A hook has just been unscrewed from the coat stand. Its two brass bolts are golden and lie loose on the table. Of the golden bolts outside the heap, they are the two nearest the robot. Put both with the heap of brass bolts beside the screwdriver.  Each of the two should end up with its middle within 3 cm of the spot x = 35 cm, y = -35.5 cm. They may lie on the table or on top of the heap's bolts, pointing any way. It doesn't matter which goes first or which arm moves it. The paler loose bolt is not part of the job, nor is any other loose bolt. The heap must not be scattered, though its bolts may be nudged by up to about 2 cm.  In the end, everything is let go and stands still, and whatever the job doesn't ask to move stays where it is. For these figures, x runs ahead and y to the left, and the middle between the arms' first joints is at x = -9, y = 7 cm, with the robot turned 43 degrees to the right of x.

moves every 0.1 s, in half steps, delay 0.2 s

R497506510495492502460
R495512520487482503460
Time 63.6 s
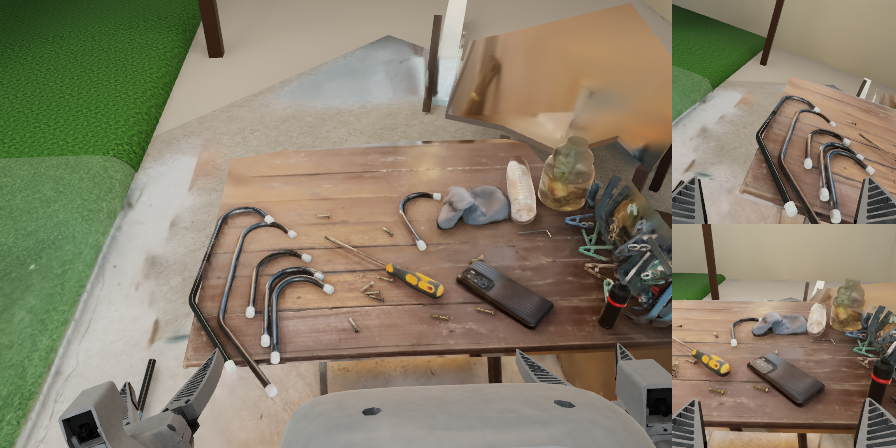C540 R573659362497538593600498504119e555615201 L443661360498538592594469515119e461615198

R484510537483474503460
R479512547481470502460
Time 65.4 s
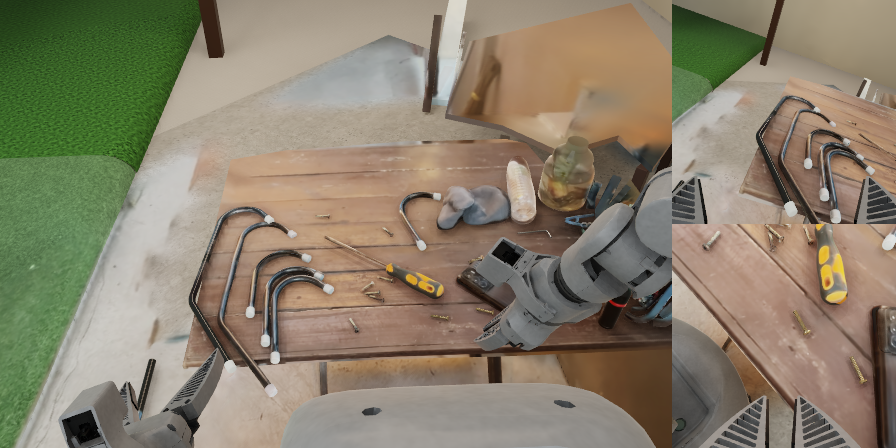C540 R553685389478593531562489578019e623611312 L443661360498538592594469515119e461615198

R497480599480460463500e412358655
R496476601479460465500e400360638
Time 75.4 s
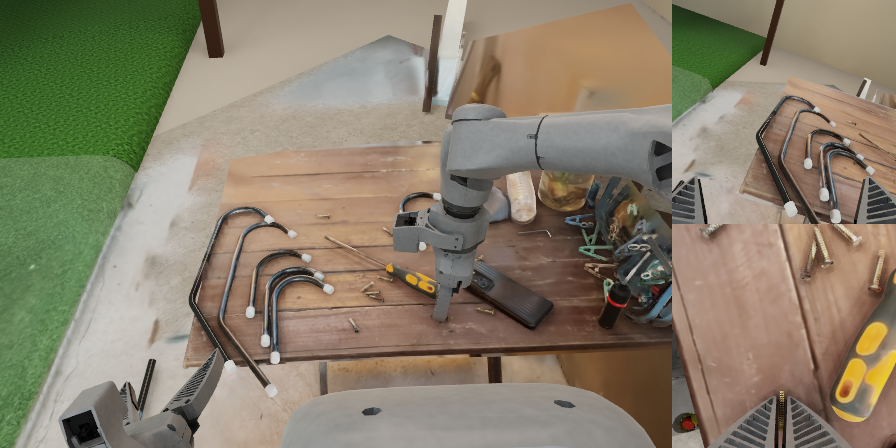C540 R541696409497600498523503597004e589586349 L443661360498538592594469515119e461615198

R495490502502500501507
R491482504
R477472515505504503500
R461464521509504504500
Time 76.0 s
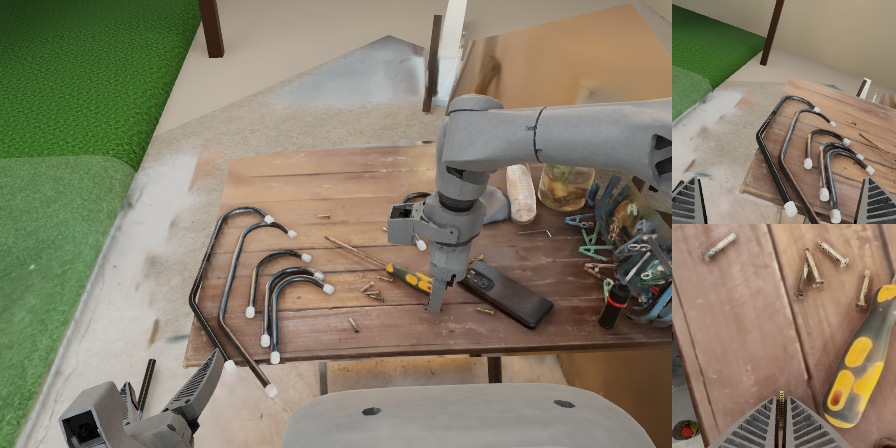C540 R537692411495600501524500597004e588585349 L443661360498538592594469515119e461615198

R445496524509504504500
R446504522507504504500
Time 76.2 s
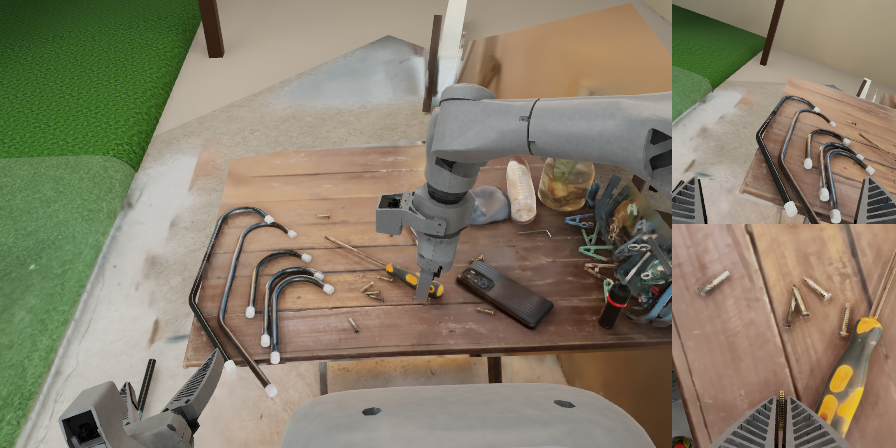C540 R529688415493600507526495596004e585585350 L443661360498538592594469515119e461615198

R449510521507504504500
R459512515505502503500
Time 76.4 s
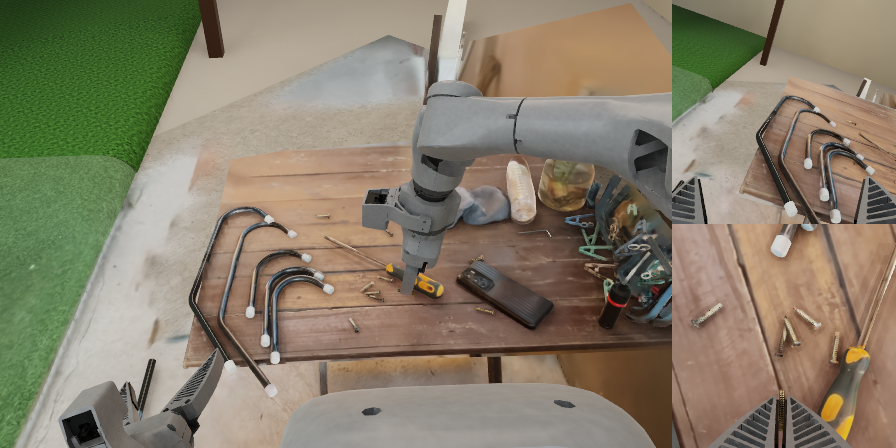C540 R525687417492599509527493596004e583586351 L443661360498538592594469515119e461615198

R469514509504502502500
R472514511504502502500
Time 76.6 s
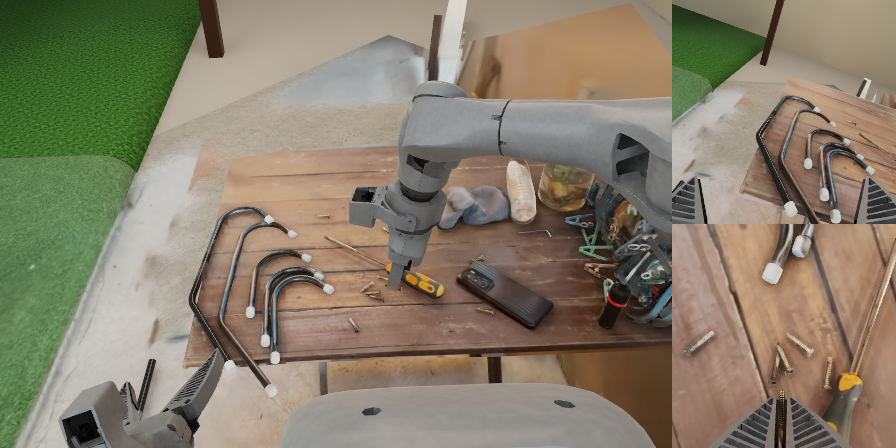C540 R519688420490599513528491595004e579588351 L443661360498538592594469515119e461615198

R476514508
R487510503502502501500e490496502
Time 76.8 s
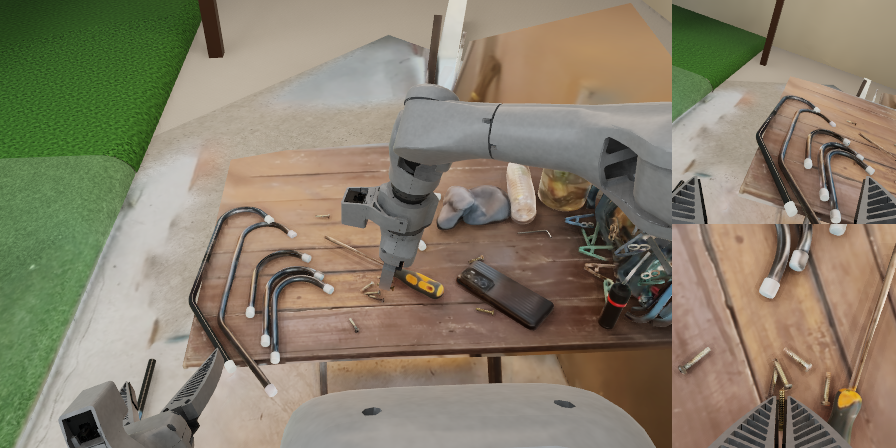C540 R516689422490598514529489595004e576590352 L443661360498538592594469515119e461615198

R489508504e495494502
R487504512
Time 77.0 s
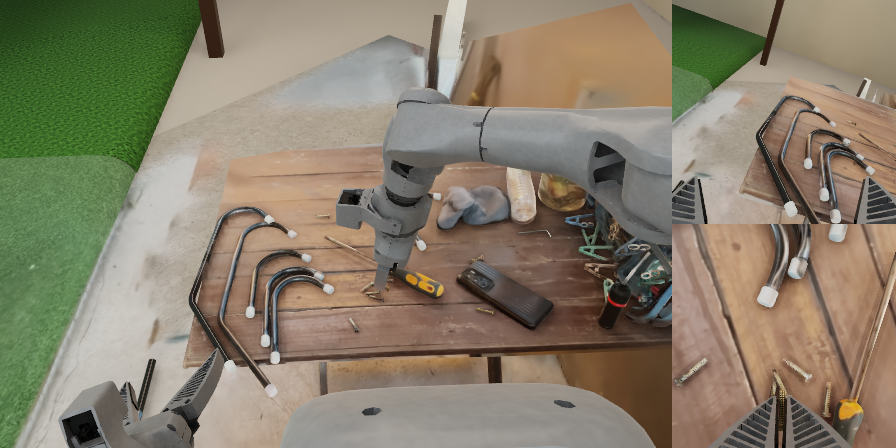C540 R515690421490598514530489595004e575590352 L443661360498538592594469515119e461615198

R488506510
R491508504502500501500
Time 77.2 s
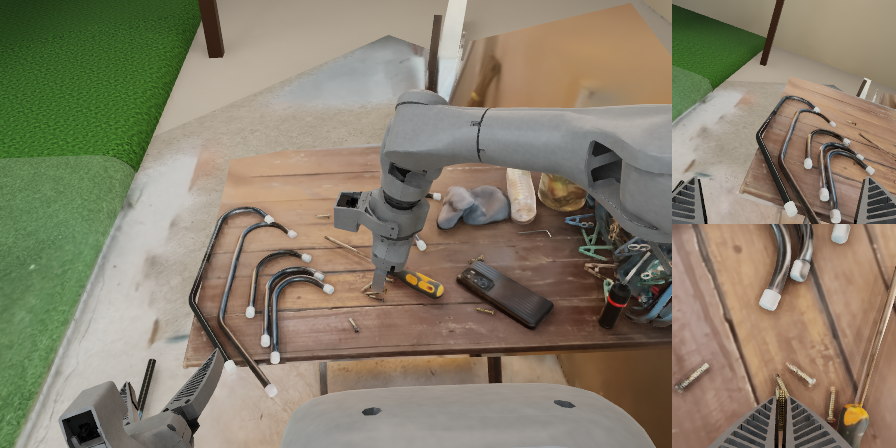C540 R514690422489598515530488595004e574590352 L443661360498538592594469515119e461615198

R494510504
R493512501
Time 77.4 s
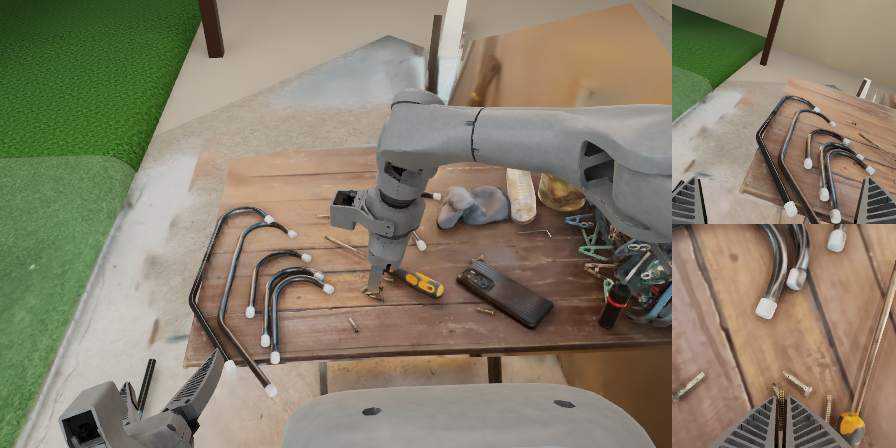C540 R513690423489598516530488595004e573590352 L443661360498538592594469515119e461615198

R494512504
R494510504e493494501
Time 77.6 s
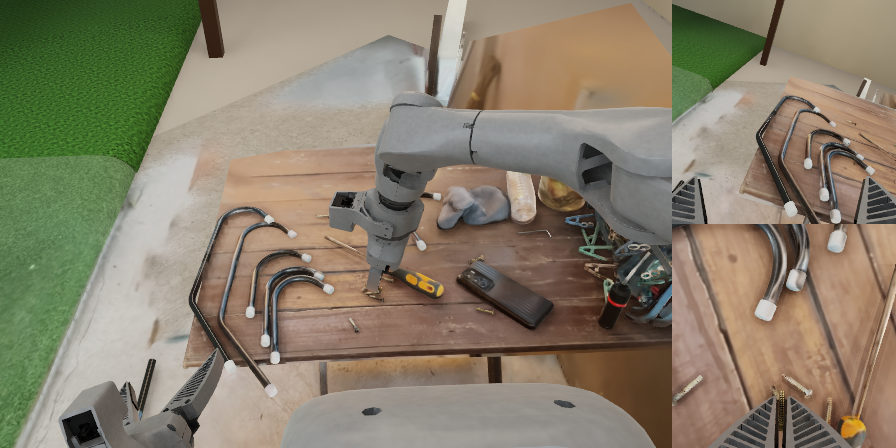C540 R512691423489598516530488595004e572591352 L443661360498538592594469515119e461615198

R498506504e495492502
R496496509
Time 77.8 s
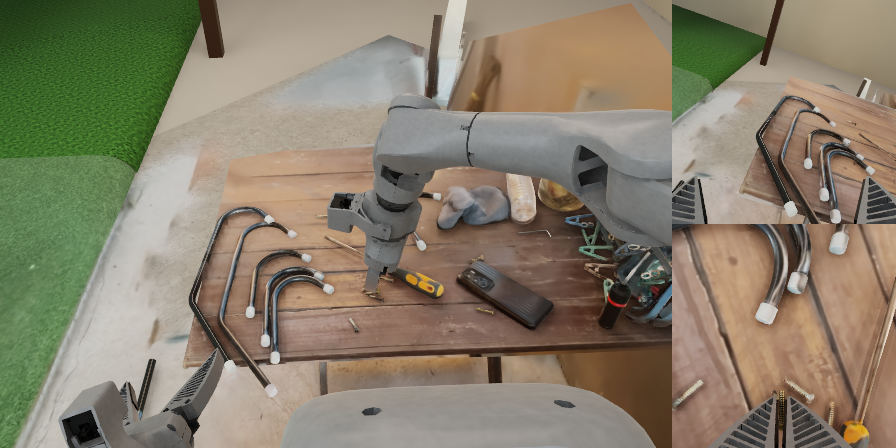C540 R512693422489598515530489595004e572591352 L443661360498538592594469515119e461615198

R499498506
R500500504
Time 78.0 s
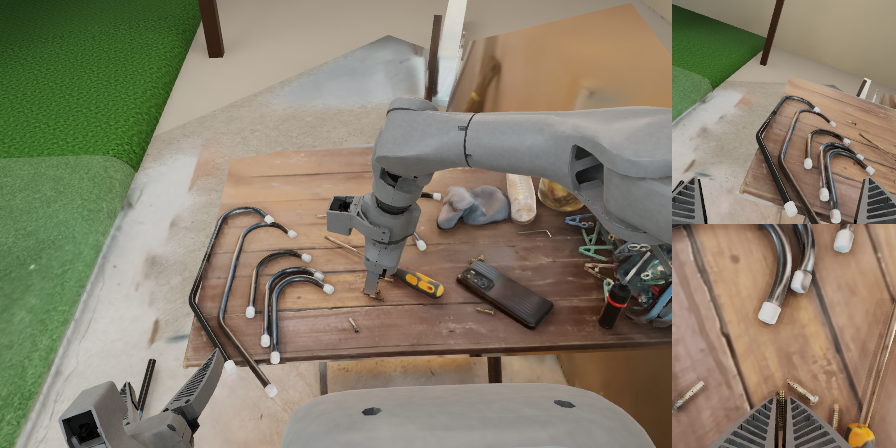C540 R511693423489598516530488595004e571590352 L443661360498538592594469515119e461615198

R503500504
R503500504
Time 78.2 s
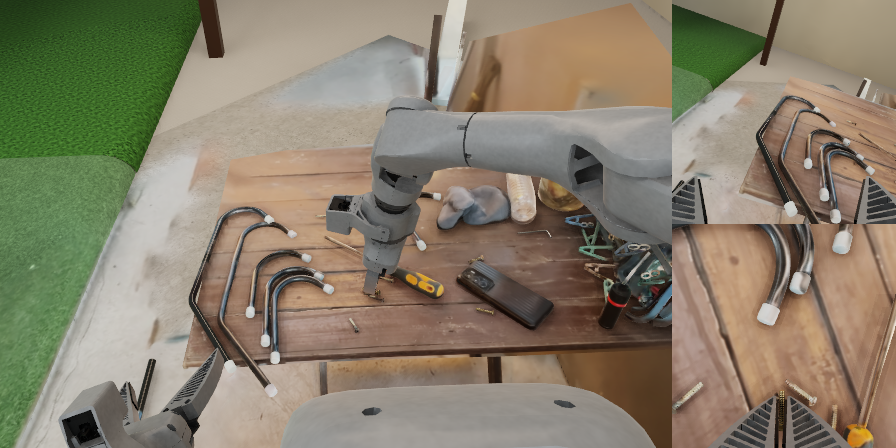C540 R511693423489598516530488595004e571590352 L443661360498538592594469515119e461615198

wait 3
R501500503500500500516
R501500503500500500516
R500498500500500500510
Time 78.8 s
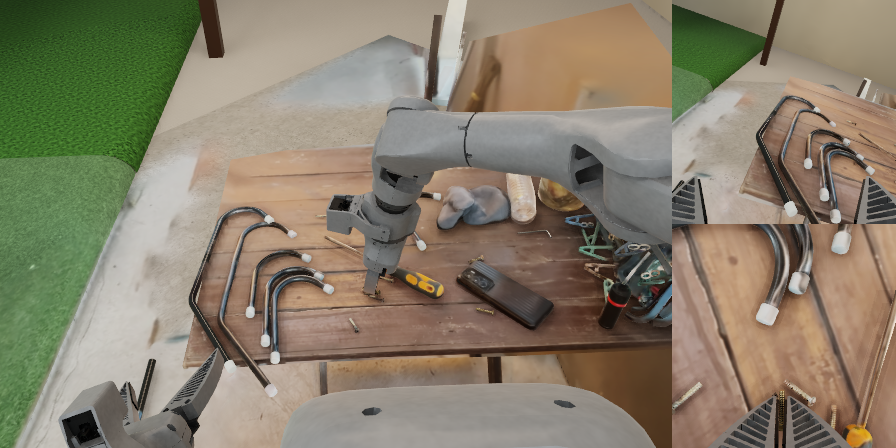C540 R511693423489598516530488595007e571590352 L443661360498538592594469515119e461615198

hold
hold
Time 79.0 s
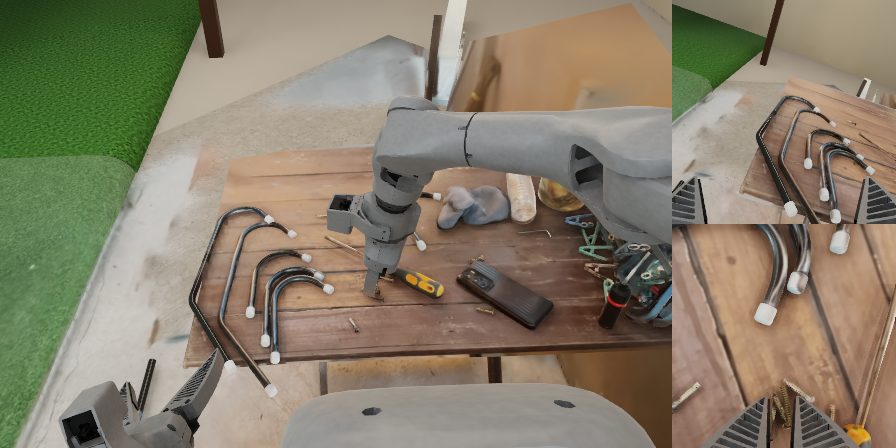C540 R511693424489598516530488595018e571590352 L443661360498538592594469515119e461615198

hold
hold
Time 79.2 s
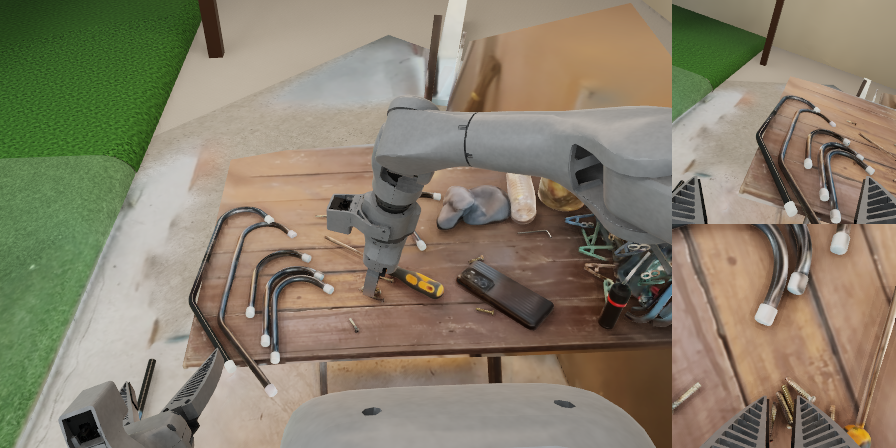C540 R511693424489598516530488595018e571590352 L443661360498538592594469515119e461615198

R505492498
R511484496
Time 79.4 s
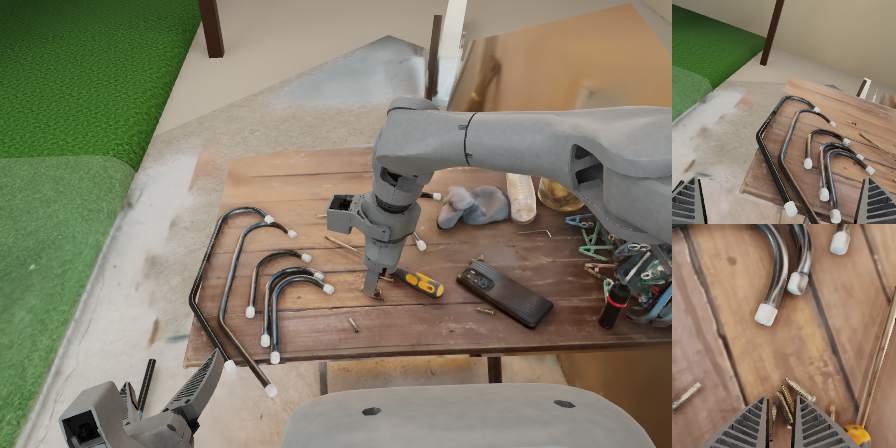C540 R511693424489598516530488595018e572590352 L443661360498538592594469515119e461615198

R528472494496502498500
R543466490492502498500
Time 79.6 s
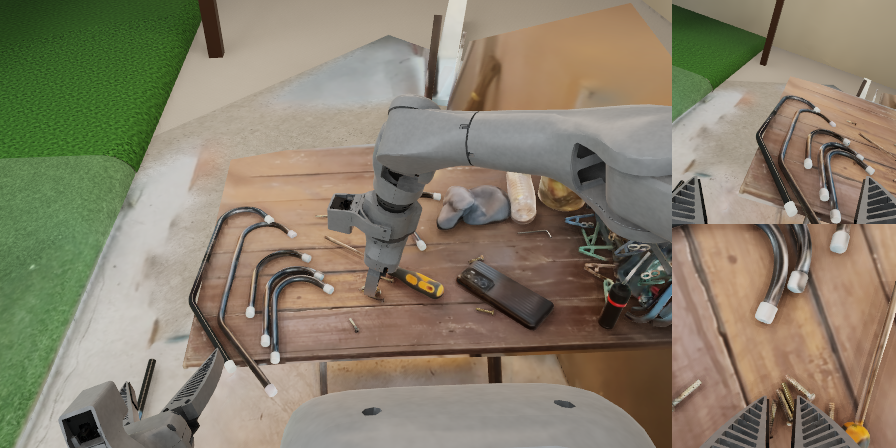C540 R512692423489598516530488595018e572589352 L443661360498538592594469515119e461615198

R560470487492502498500
R568476489495502497500
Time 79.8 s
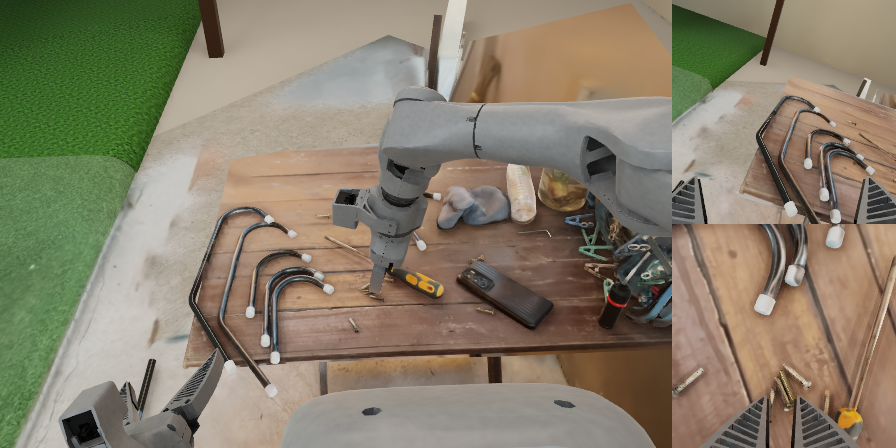C540 R516688422490599513531491595018e575586352 L443661360498538592594469515119e461615198

R564482489495504497500
R564488487495504497500
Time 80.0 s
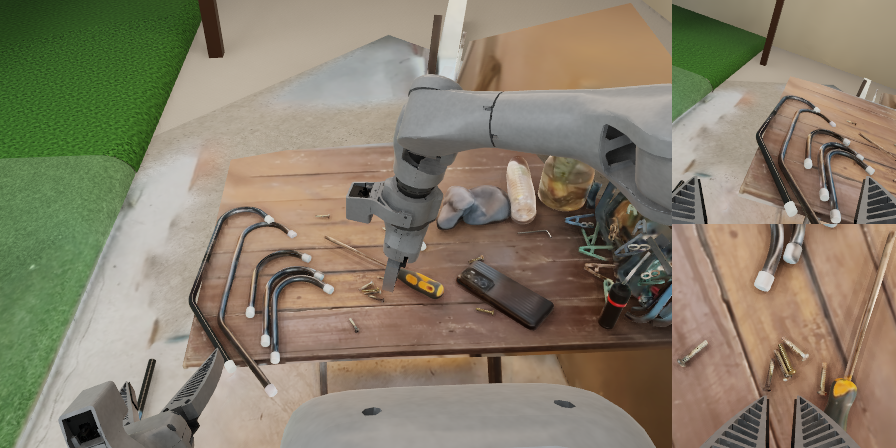C540 R523686420491599511531493595018e579584352 L443661360498538592594469515119e461615198

R570494486495502497500
R572496485495502497500
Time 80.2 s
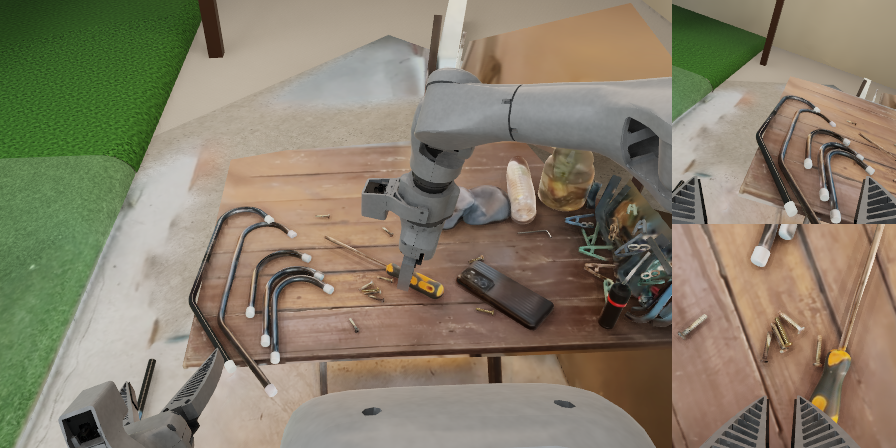C540 R528685419492599509532494595018e583582351 L443661360498538592594469515119e461615198

R547494492
R547500490496502500500
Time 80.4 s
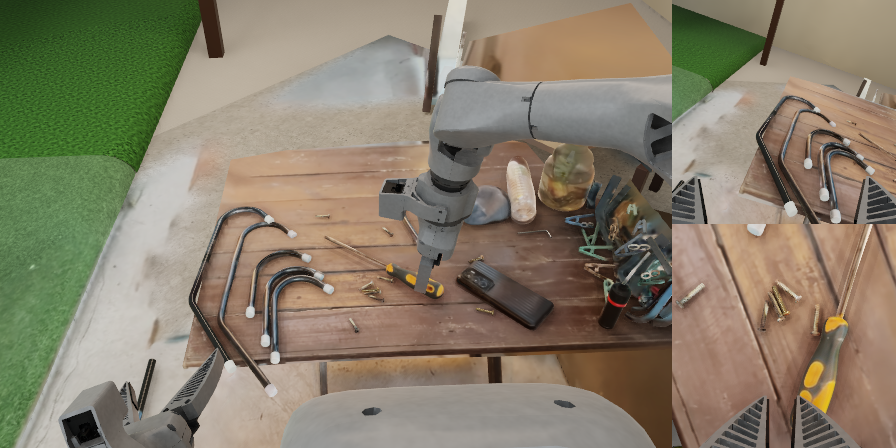C540 R537685417493600507533496594018e588580350 L443661360498538592594469515119e461615198

R561508486492502498500
R562508488495502497500
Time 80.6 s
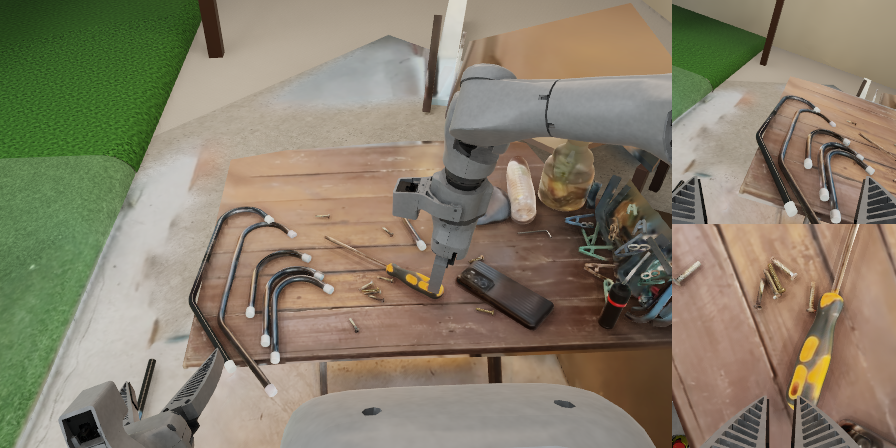C540 R540684417494600506533497594018e590580349 L443661360498538592594469515119e461615198

R551508492496502498500
R543510490496502500500
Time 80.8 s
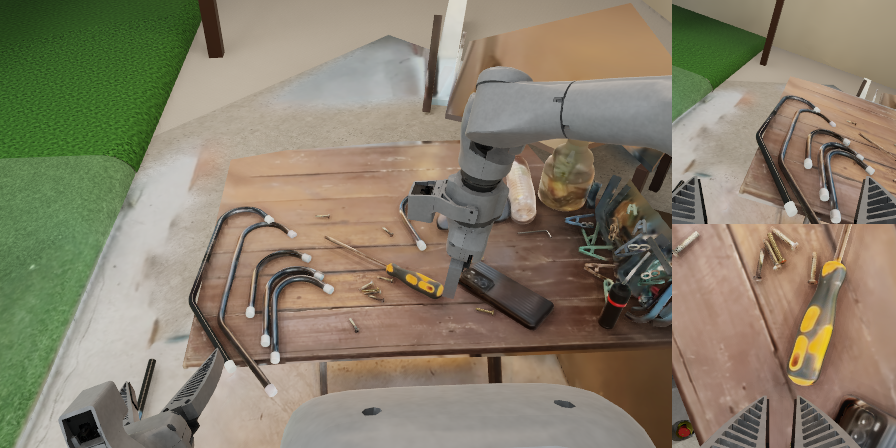C540 R547686415495600503534499594018e593579348 L443661360498538592594469515119e461615198

R533510492496502500500
R528510494
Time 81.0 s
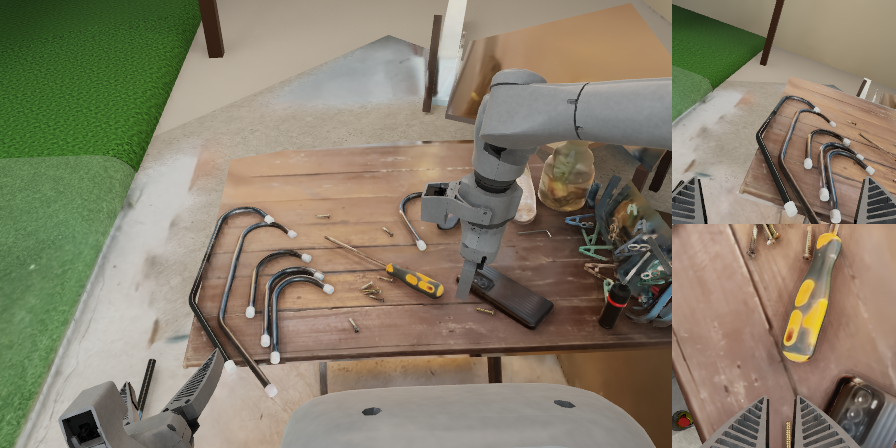C540 R553687414495600501535500594018e596579347 L443661360498538592594469515119e461615198

R524510496498502499500
R518510496
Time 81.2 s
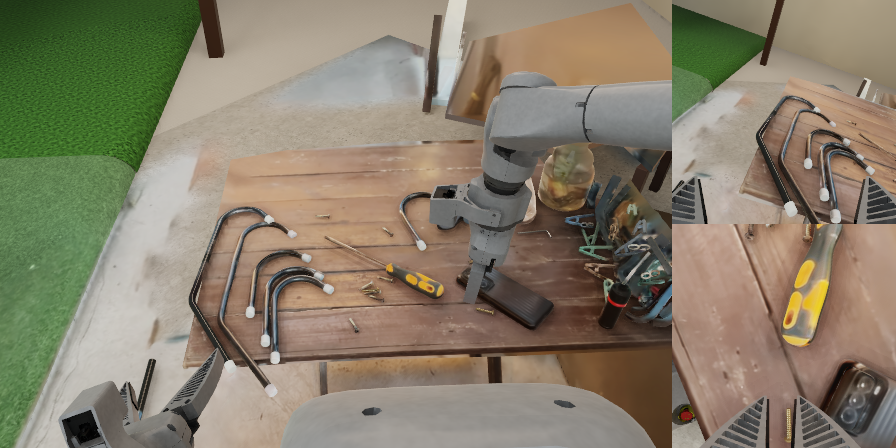C540 R556688413496600500535501594018e597579346 L443661360498538592594469515119e461615198

R510508498
R510510498
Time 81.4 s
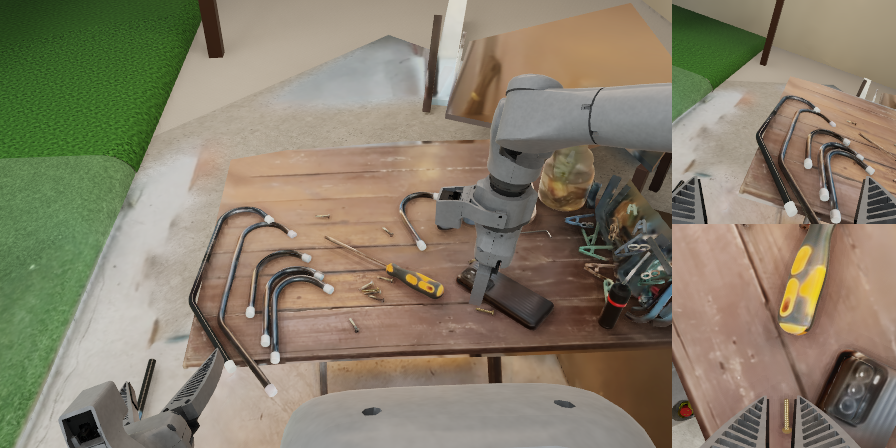C540 R557688413496600500536501593018e598579345 L443661360498538592594469515119e461615198

R511512496
R510514494
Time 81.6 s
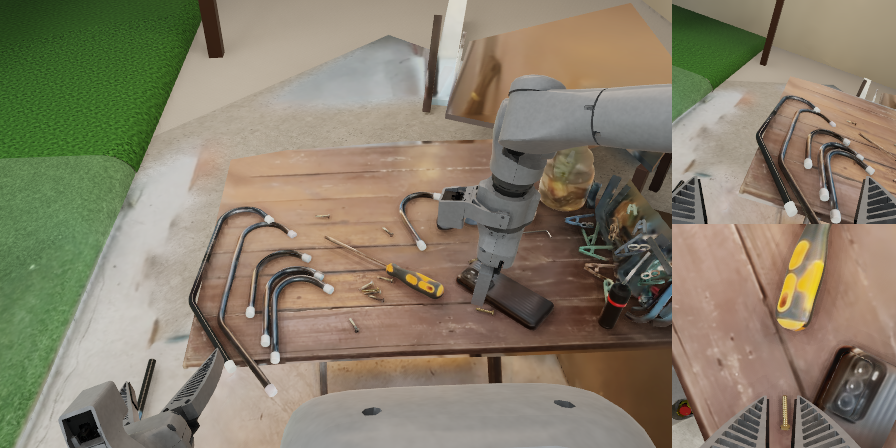C540 R558688413496600500536501593018e599579345 L443661360498538592594469515119e461615198

R507512495
R506514496
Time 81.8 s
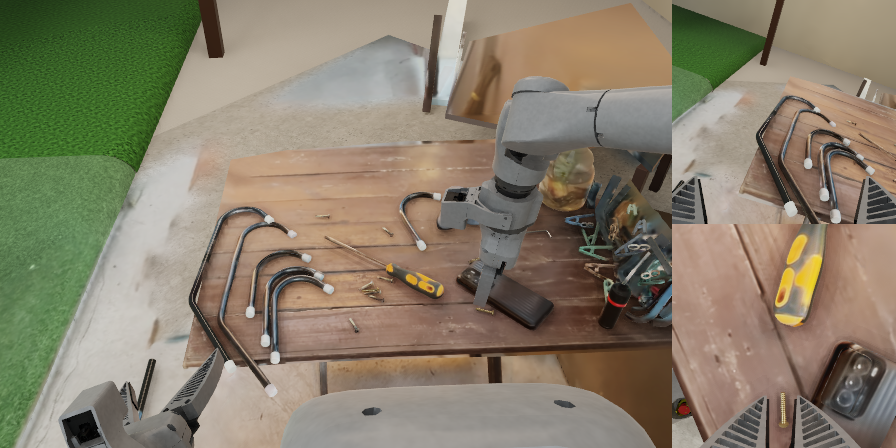C540 R559689413496600500536501593018e599579345 L443661360498538592594469515119e461615198

R508514497
R506512496
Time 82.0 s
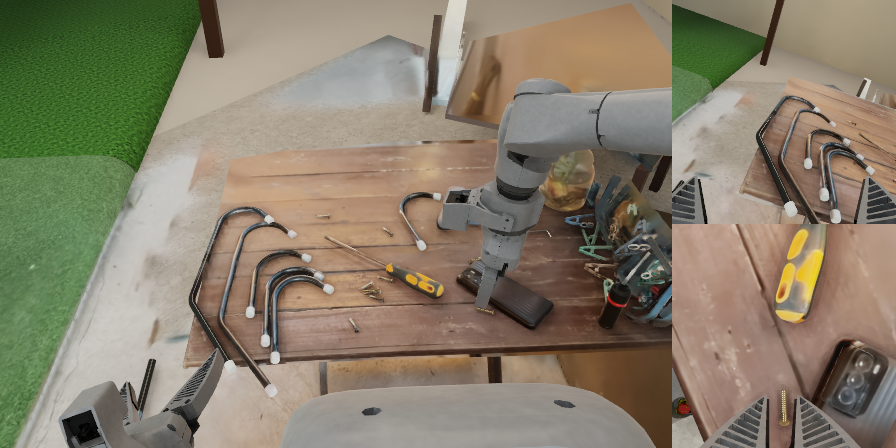C540 R559690412496600500536502593018e600580345 L443661360498538592594469515119e461615198

R504508497
R501508498
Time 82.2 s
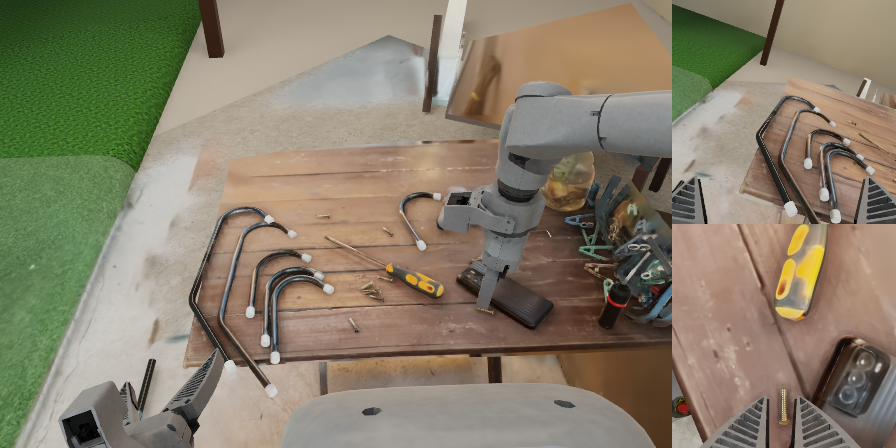C540 R560691412496600500536502593018e600580345 L443661360498538592594469515119e461615198

R501508498
R501506498
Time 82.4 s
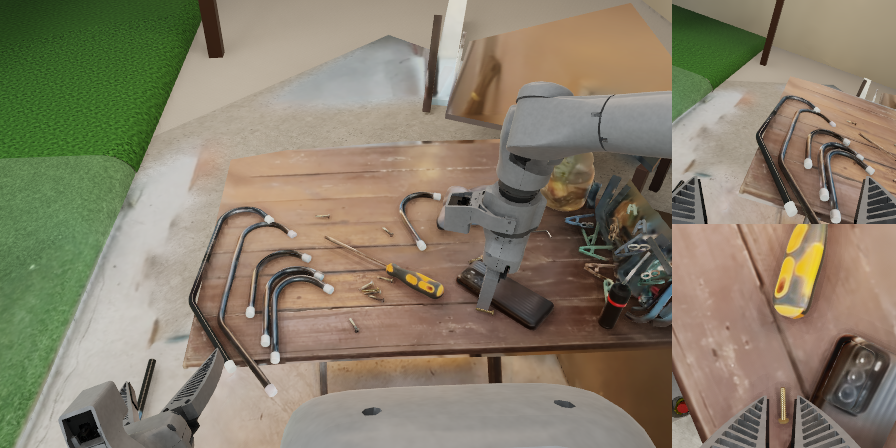C540 R560691412496600500536502593018e600580344 L443661360498538592594469515119e461615198

hold
hold
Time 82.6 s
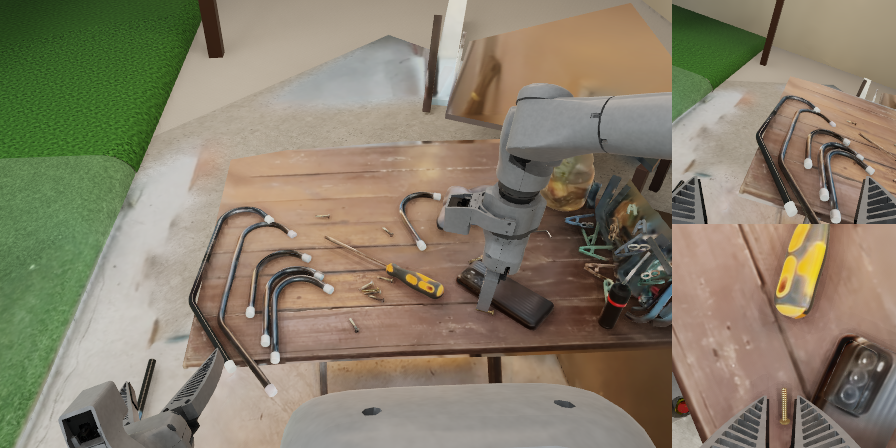C540 R560691412496600500536502593018e600580344 L443661360498538592594469515119e461615198

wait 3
R499504502
R497508501498498499500
R497510501
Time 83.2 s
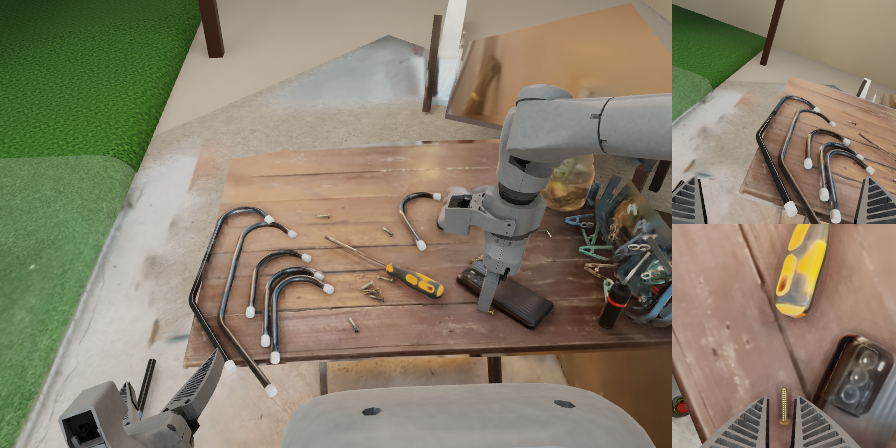C540 R560692412496600500536502593018e600581345 L443661360498538592594469515119e461615198

R496508500
R496508498
